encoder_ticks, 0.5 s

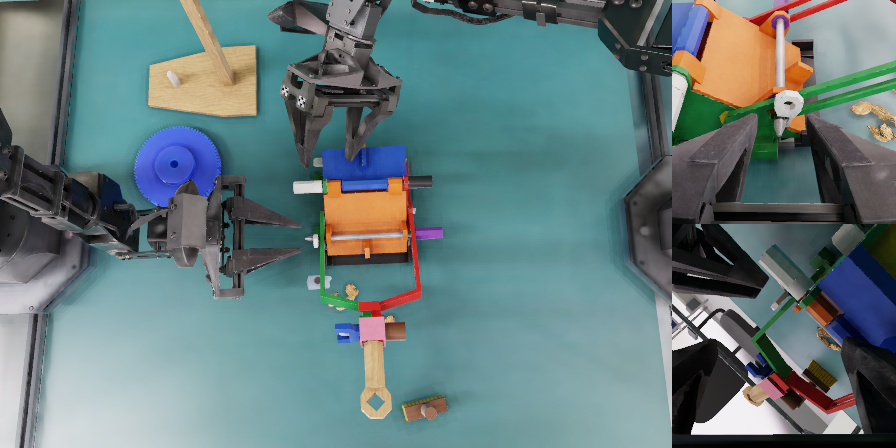R joints -27 38 -14 50 80 12, 88 34 117, -71 30 -63, 29 -70 -66, 70. L joints -2 23 67 -3 -74 4, -8 83 64, 3 -97 -26, -100 -2 -4, 26. Camera -156 -7 792, 22 4 -97, 0 -100 -5
1736,2479,1893,2620,2961,2180,70,2025,2313,2808,2013,1206,2093,26

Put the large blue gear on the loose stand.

1736,2479,1893,2620,2961,2180,70,2023,2305,2819,2011,1202,2092,25
